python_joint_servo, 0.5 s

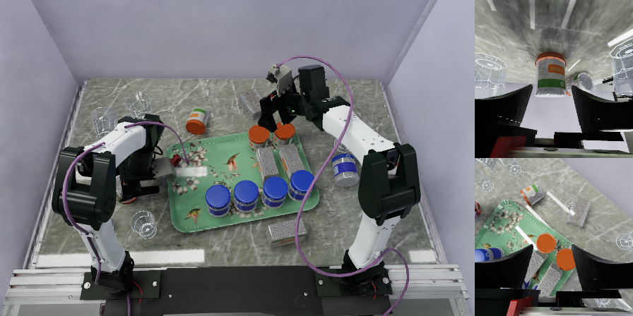R joints 16 106 83 -17 -27 -15, 454 -99 160, 52 63 -57, 73 -68 -9, 86. L joints -12 103 68 -65 -17 60, 266 335 62, -12 33 -94, -95 -30 2, 86. Camera -180 23 962, 51 -2 -86, -2 -100 2
right.servo_j([0.277, 1.842, 1.450, -0.299, -0.477, -0.255])
right.gripper.move(0.086)
left.servo_j([-0.208, 1.798, 1.186, -1.141, -0.293, 1.045])
left.gripper.move(0.086)

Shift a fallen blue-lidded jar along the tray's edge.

right.servo_j([0.158, 1.627, 1.282, -0.470, -0.328, -0.187])
left.servo_j([-0.208, 1.798, 1.187, -1.139, -0.293, 1.038])
left.gripper.move(0.045)
